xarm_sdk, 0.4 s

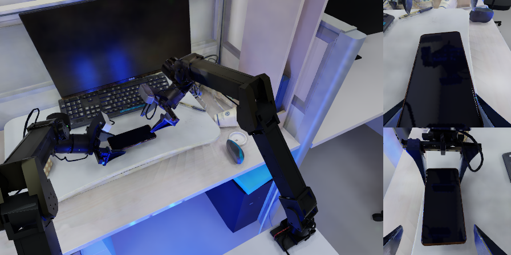R 454 -42 106, -3 80 -59, 100 2 -3, 82. L 453 71 50, -1 -87 -50, -100 -2 5, 72. Camera -135 106 688, 62 -32 -72, -46 -89 0
right.set_servo_cartesian([453.7, -42.1, 105.7, -177.3, -53.5, 89.0])
right.set_gripper_position(800)
left.set_servo_cartesian([452.6, 70.6, 49.6, 174.0, -59.8, -83.7])
left.set_gripper_position(701)

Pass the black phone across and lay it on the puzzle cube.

right.set_servo_cartesian([414.4, -131.3, 94.5, -166.6, -37.7, 58.2])
right.set_gripper_position(748)
left.set_servo_cartesian([462.7, 174.9, 80.9, 175.6, -62.5, -75.9])
left.set_gripper_position(530)
